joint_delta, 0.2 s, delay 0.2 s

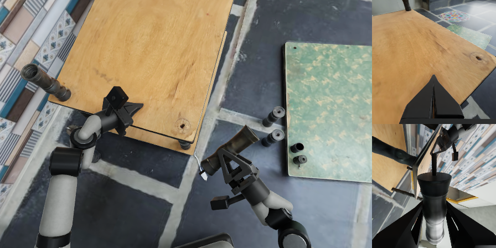R joints 45 67 44 -142 -47 -4 1, 485 -266 426, 94 34 -1, -13 38 92, 42. L joints -38 -1 -19 -67 -3 27 -53, 693 -82 372, 33 -80 -51, -93 -37 -3, 0. Torso joints 13. Base. Camera 424 -172 982, 28 -4 -96, -28 -96 -4

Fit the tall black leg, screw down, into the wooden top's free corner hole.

R422576460482278573443458 L507502491508495509502500 B500500500
